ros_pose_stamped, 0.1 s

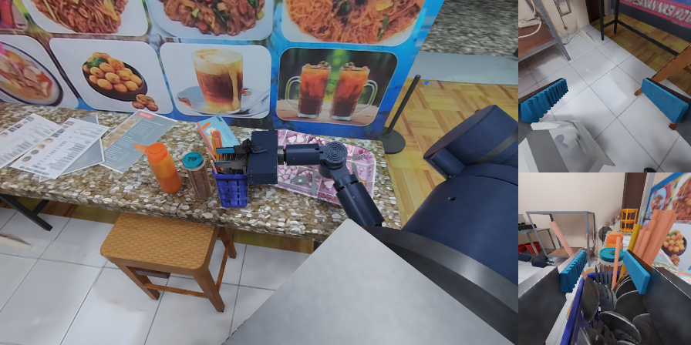R 551 -286 196, 71 69 -11, 69 -72 -2, 46. L 580 421 -158, 75 1 -66, -1 -100 -3, 91. Base. Head -42 50. Camera 133 -55 682, 48 -43 -76, -67 -74 -1
right_pose: {position: {x: 0.5513, y: -0.2859, z: 0.1960}, orientation: {x: -0.692, y: -0.273, z: -0.618, w: 0.256}}
right_gripper: {position: 0.0462}
left_pose: {position: {x: 0.5795, y: 0.4208, z: -0.1579}, orientation: {x: -0.912, y: 0.012, z: -0.411, w: 0.009}}
left_gripper: {position: 0.0914}
base: {forward: 0.0000, left: 0.0000, turn_left: 0.000}
head: {pan: -0.734, tilt: 0.872}

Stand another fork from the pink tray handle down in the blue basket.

right_pose: {position: {x: 0.5445, y: -0.2933, z: 0.2078}, orientation: {x: -0.695, y: -0.270, z: -0.614, w: 0.258}}
left_pose: {position: {x: 0.5795, y: 0.4207, z: -0.1579}, orientation: {x: -0.912, y: 0.012, z: -0.411, w: 0.009}}
head: {pan: -0.731, tilt: 0.871}
